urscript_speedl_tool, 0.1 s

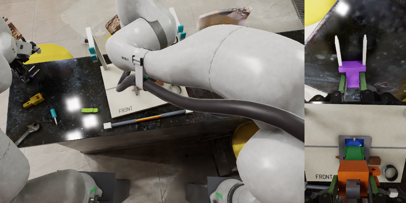R -53 714 405, -1 100 0, 96 1 28, 45. L -606 900 424, -15 97 -21, 81 0 -59, 18. Camera 917, -1 95 32, 100 1 0

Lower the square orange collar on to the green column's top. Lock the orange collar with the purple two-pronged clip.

speedl(in_tool([0.000, 0.000, 0.028, 0.00, 0.00, 0.00]), a=5) # right
rq_move(243) # right
speedl(in_tool([0.000, 0.000, 0.000, 0.00, 0.00, 0.00]), a=5) # left
rq_move(255) # left
